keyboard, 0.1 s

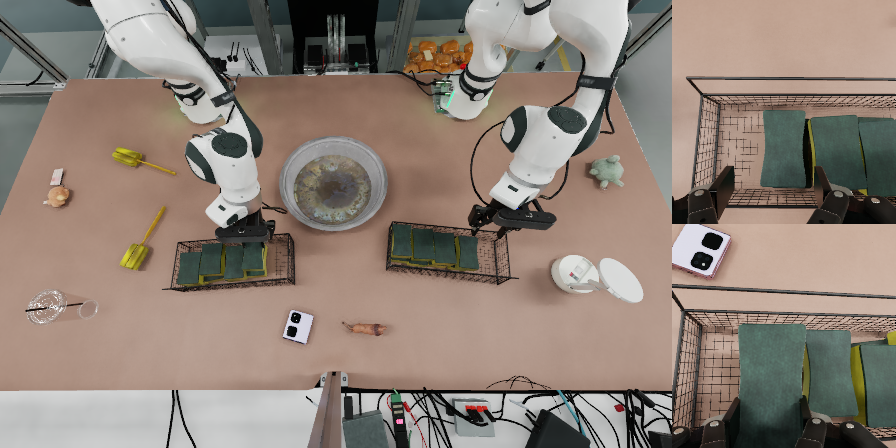R -256 801 225, -10 93 -35, -99 -14 -8, 50. L 412 758 240, -4 94 -34, -99 0 12, 68. Camera 931, -1 94 34, 100 1 0

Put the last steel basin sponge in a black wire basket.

R> f1 x40 L> f2 s1 x1
